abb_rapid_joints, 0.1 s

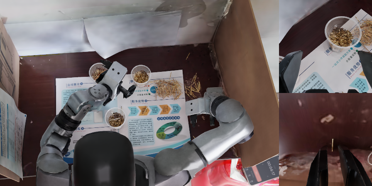R joints -80 -77 118 3 24 24 36, 216 -323 11, -3 -21 -98, 100 -5 -2, 14. L joints -45 16 -28 -10 -46 71 16, 327 -35 89, 56 -52 -65, -68 -73 -1, 75. Camera -95 -55 1179, 32 -2 -95, -6 -100 0
T_ROB_R: MoveAbsJ [-79.7,-76.6,117.7,2.8,24.2,23.5,35.9], vmax, fine, tool0;
T_ROB_R: g_MoveTo 14.4;
T_ROB_L: MoveAbsJ [-45.4,15.9,-28.2,-10.1,-46.5,71.3,16.3], vmax, fine, tool0;
T_ROB_L: g_MoveTo 74.7;

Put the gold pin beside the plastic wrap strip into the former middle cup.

T_ROB_R: MoveAbsJ [-78.1,-75.6,117.2,3.1,25.1,23.8,34.5], vmax, fine, tool0;
T_ROB_R: g_MoveTo 15.8;
T_ROB_L: MoveAbsJ [-40.7,12.0,-16.9,-16.2,-49.8,80.1,28.5], vmax, fine, tool0;
T_ROB_L: g_MoveTo 76.2;
